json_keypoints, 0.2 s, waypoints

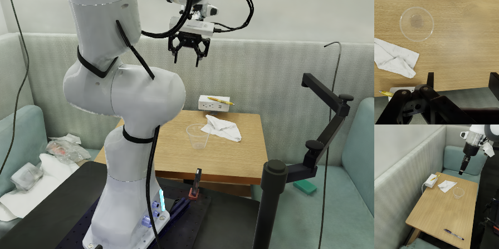R 483 24 335, 7 15 -99, -19 97 14, 72. Camera -501 -299 679, 82 27 -50, 31 -95 0
{"arm": {"points": [474.1, 5.0, 452.8, 491.4, -21.3, 328.2, 473.7, 68.4, 340.9]}}

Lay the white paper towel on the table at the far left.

{"arm": {"points": [496.3, -2.8, 439.2, 513.4, -30.1, 314.9, 480.9, 55.1, 325.6]}}
